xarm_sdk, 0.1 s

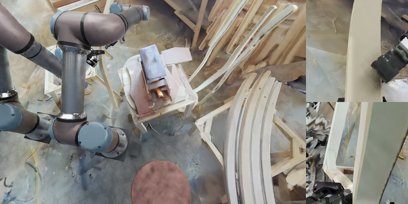R 632 68 503, -56 64 -52, 43 -31 -85, 56. L 594 83 477, 69 -20 -70, 1 -96 29, 41. Camera -30 -523 1264, 36 17 -92, 21 -97 -10
right.set_servo_cartesian([632.2, 68.4, 503.0, -121.3, -5.9, 44.8])
right.set_gripper_position(540)
left.set_servo_cartesian([594.1, 83.2, 477.4, 157.5, -41.0, 15.7])
left.set_gripper_position(399)

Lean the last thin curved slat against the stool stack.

right.set_servo_cartesian([624.1, 77.9, 495.8, -121.6, -6.3, 44.5])
right.set_gripper_position(431)
left.set_servo_cartesian([594.1, 83.2, 477.8, 157.6, -40.9, 15.7])
left.set_gripper_position(9)
